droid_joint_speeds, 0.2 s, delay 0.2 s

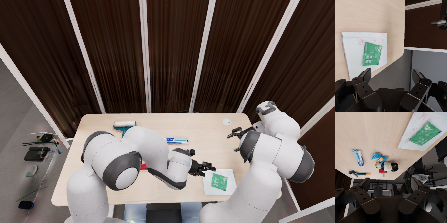R joints -29 25 -9 -104 36 82 -16, 457 -414 215, -16 81 -57, -98 -19 0, 85. L joints -6 20 -44 -134 -112 149 20, 306 -259 154, -6 -87 -50, -4 -49 87, 84. Camera -105 19 1128, 67 -4 -74, -2 -100 3

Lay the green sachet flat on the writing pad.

[0.00, 0.00, 0.00, 0.00, 0.00, 0.00, 0.00, 0.00, -0.02, 0.01, 0.01, 0.01, 0.01, 0.00, -0.02, 0.00]
